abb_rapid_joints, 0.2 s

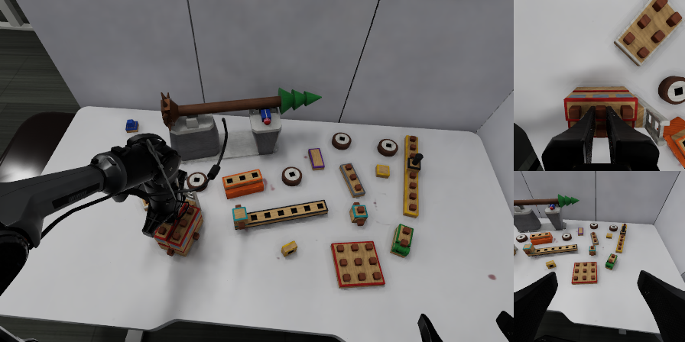R joints -4 0 -25 14 57 -14, 118 -274 240, 90 13 -42, 13 -99 -2, 100. L joints -23 101 -64 8 57 -104, 303 208 83, 3 11 -99, 97 -22 0, 13. Camera 13 -10 697, 57 6 -82, 11 -99 0
T_ROB_R: MoveAbsJ [-4.5,0.4,-24.7,14.4,56.7,-14.4], vmax, fine, tool0;
T_ROB_R: g_MoveTo 99.8;
T_ROB_L: MoveAbsJ [-22.7,101.2,-63.5,8.2,56.6,-104.2], vmax, fine, tool0;
T_ROB_L: g_MoveTo 13.3;

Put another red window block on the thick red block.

T_ROB_L: MoveAbsJ [-22.5,105.0,-61.0,7.7,55.2,-103.9], vmax, fine, tool0;
T_ROB_L: g_MoveTo 0.0;
